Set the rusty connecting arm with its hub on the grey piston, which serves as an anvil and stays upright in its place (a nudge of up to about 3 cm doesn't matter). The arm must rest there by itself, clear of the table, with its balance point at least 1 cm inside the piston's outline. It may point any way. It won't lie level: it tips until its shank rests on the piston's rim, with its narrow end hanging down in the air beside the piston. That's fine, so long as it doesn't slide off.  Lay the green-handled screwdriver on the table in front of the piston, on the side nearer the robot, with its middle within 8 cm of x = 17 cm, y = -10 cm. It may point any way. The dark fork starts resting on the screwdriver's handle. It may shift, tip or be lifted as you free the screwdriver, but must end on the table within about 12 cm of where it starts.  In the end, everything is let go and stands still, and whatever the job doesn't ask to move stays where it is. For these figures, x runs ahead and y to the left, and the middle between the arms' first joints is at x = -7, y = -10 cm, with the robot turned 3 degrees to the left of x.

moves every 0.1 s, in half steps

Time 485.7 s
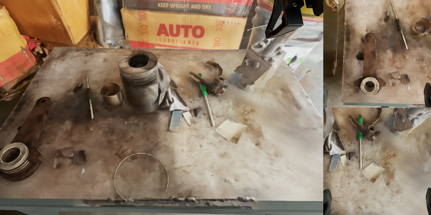C551 R556540322499588548600498506098 L421541317499588547600500502098

R493522511498500500460 L498528496498500500476
R485546521494500500460 L493554492498500500476
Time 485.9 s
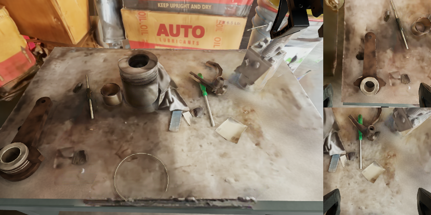C551 R556541323498588547600499506069 L421544316499589545600500502082

R476578536490500501460 L491592487496500500487
R469594546490500499469 L485604487500502500500
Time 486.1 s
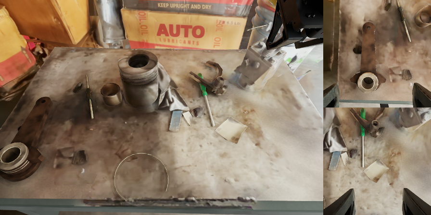C551 R553548324497590544600499508042 L420554314500591541600499503075

R468606558490502499479 L482612493504502502500
R468610564490504499494 L482612499506504502500
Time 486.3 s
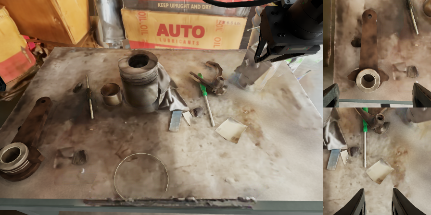C551 R550558327496592538600500509029 L419565311500593537600499504075

R471608570492506499500 L482612505508506501500
R471606570494506496500 L482610507508506501500
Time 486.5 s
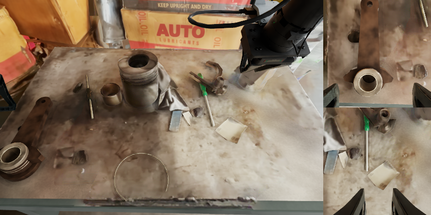C551 R547568332497594534600500509029 L418577309500594535600498504075

R468606568494506496500 L483608509510506503500
R466606566494504498500 L483606509510506503500
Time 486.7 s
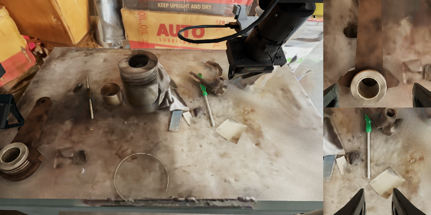C551 R544577336497595530600500509029 L417588307501594533600498503075

R468606564492504499500 L485584513512506503500
R468606562492504499500 L485562517512506503500
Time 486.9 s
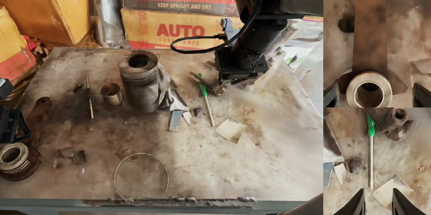C551 R542586341497596527600500509029 L416596306500594533600499503075

R471590552494504498500 L489528523512506503500
R477574542496504498500 L493510520510504501500
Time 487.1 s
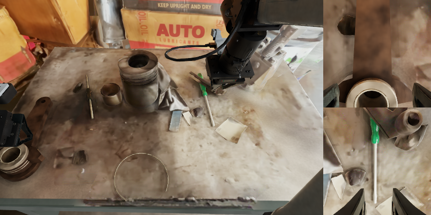C551 R539594345497597524600500509029 L415598307500594535600500502075

R488542525 L497500516508504499500
R495520514 L499500508506504498500
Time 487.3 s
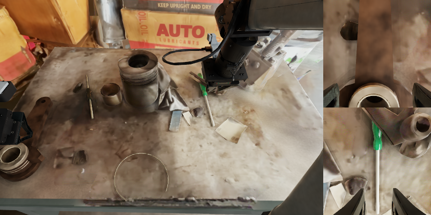C551 R538597347498597524600500508029 L415598309499593537600500502075

R498506504 L500502504
R498504498 L502504500
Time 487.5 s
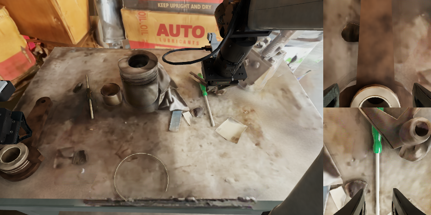C551 R538597348498597526600500508029 L414598309499592538600500502075

R498506496 L504504500
R498506494 L504502500
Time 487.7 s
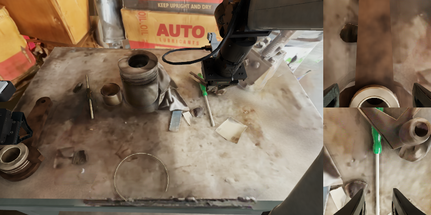C551 R538597348498597526600500508029 L415598309500592538600499501075

R498506494
R500506494
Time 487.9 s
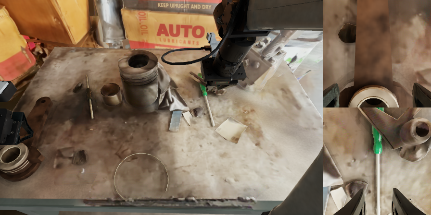C551 R538597348498597526600500508029 L415598309501592538600499500075

R500506496
R500506496
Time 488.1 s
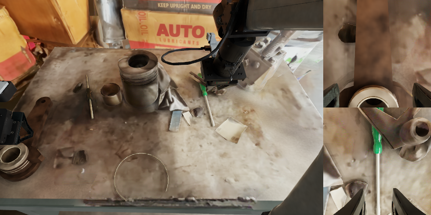C551 R538597348499597526600500507029 L415598309501592538600499500075

R500506496
R500502496
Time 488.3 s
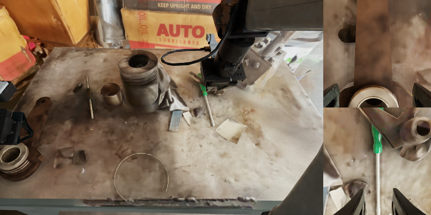C551 R538598348499597525600499507029 L415598309501592538600499500075

hold
hold
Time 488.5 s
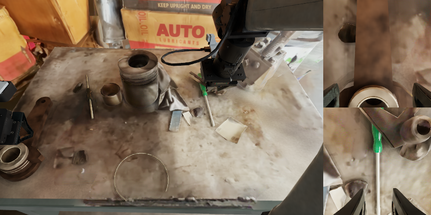C551 R538598347499597525600499507029 L415598309501592538600499500075

hold
hold
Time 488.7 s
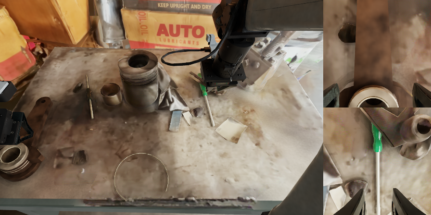C551 R538598347499597524600499507029 L415598309501592538600499500075

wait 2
R501518510 L495524508
R503538522 L491548517500502500500
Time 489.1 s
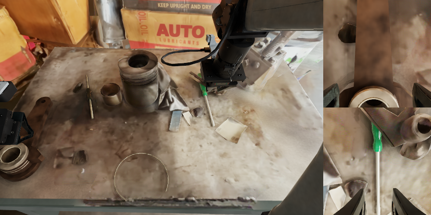C551 R538599347499597524600499507029 L415599309501593538600499500075

R502558528 L492566525
R502568532 L494570530
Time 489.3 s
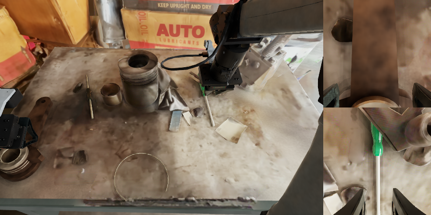C551 R538604348499598521600499507029 L414606310502594534600497500075

R502562532 L496550536506502504500
R502550534508500501500 L496534536510502505500
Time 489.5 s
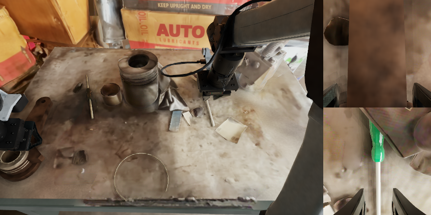C551 R538610349499598520600499507029 L414611311503594534600497500075

R502536532508500501500 L496514528510500505500
R504528530508500501500 L499506520508500503500
